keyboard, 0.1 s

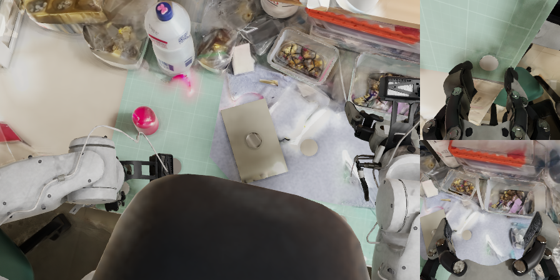R 308 906 247, 4 60 80, 100 2 -6, 120. L -189 1073 117, 1 100 0, 6 0 -100, 46. Camera 1100, 0 98 20, 100 0 0

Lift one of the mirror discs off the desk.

L> f5 x1
